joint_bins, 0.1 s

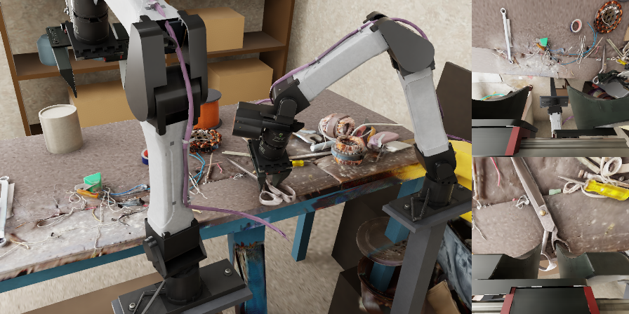R joints 62 113 76 -42 27 71, 224 8 14, 47 -7 -88, -19 -98 -2, 33. L joints 11 85 111 -88 5 9, 275 354 306, 48 0 -88, 1 -100 0, 87. Camera -524 470 570, 78 -39 -48, -45 -89 0

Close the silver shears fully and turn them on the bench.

128 129 129 126 128 128 140 128 128 128 128 128 128 255
